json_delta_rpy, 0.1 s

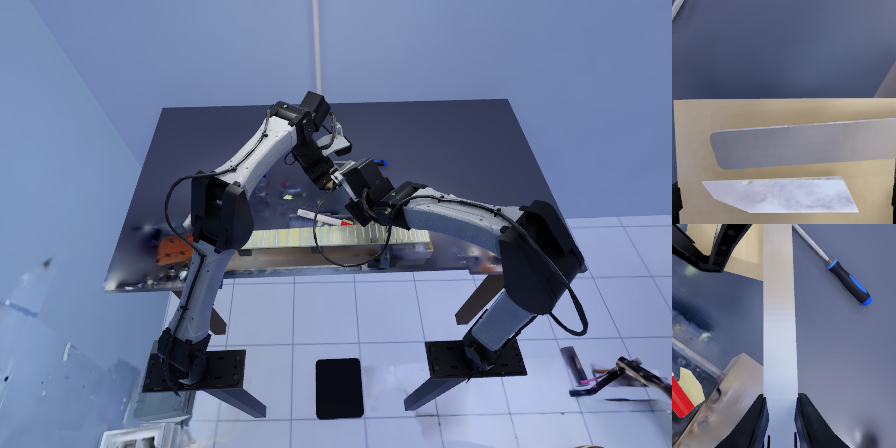R 358 -82 137, 70 8 -71, 51 -76 41, 15. L 452 17 115, 17 -28 -94, -86 -51 0, 89. Camera -173 10 838, 55 -2 -84, -4 -100 0

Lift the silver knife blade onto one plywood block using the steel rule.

{"right": {"rotation": {"roll": -0.4, "pitch": -0.2, "yaw": 0.0}, "grip": 0.10}, "left": {"grip": 0.75}}
